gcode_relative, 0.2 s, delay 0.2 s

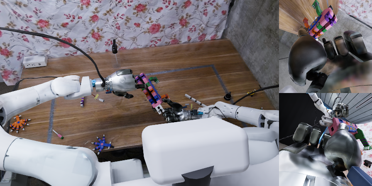R 415 -65 207, 16 60 79, 16 -80 57, 41, tips -1 -146 240, -1 -201 242, 9 -149 145, 31 -152 139, 49 -153 126. L 441 37 294, 33 -46 -82, 16 -83 53, 61, tips -39 137 229, -38 209 227, -17 158 128, 3 162 122, 21 171 111. Camera -174 120 1060, 61 -9 -78, -15 -99 0

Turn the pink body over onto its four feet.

T1 G91 G1 X0.3 Y-0.1 Z0.1 A-0.2 B0.0 C0.0 S0.0
T2 G91 G1 X0.0 Y0.0 Z0.0 A0.0 B0.0 C0.0 S64.0
